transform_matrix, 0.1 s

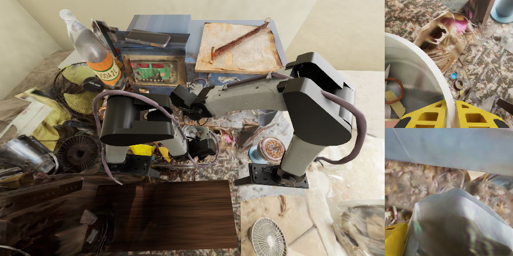R 275 24 81, 66 2 -75, 11 -99 6, 71. L 137 -27 -68, 47 -37 -80, -75 -65 -14, 6. Camera -81 -2 586, 43 7 -90, 8 -100 -4
right matrix: 0.740 0.107 0.664 0.275 0.122 -0.992 0.023 0.024 0.661 0.064 -0.748 0.081; gripper: 0.071
left matrix: 0.475 -0.746 0.467 0.137 -0.663 -0.652 -0.367 -0.027 0.578 -0.135 -0.805 -0.068; gripper: 0.006

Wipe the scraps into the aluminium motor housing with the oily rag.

right matrix: 0.708 0.132 0.693 0.269 0.145 -0.989 0.041 0.022 0.691 0.072 -0.720 0.082; gripper: 0.058
left matrix: 0.405 -0.808 0.427 0.105 -0.708 -0.573 -0.413 -0.025 0.578 -0.135 -0.805 -0.077; gripper: 0.000
